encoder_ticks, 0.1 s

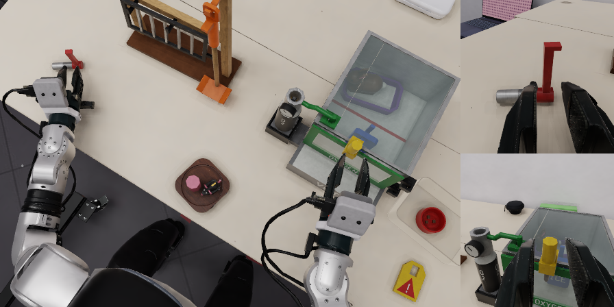R joints -31 -31 -5 -44 53 59 -25, 356 -121 227, 97 26 -1, 26 -97 4, 27. L joints 2 30 25 9 -35 5 5, 289 431 45, 84 52 -17, 53 -85 3, 21. Camera 145 -36 849, 20 12 -97, 52 -85 0
1692,1701,1986,1544,2654,2725,1768,27,2073,2395,2329,2152,1654,2103,2111,21

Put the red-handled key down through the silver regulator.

1692,1701,1986,1544,2654,2725,1768,28,2021,2404,2320,2229,1670,2079,2105,22
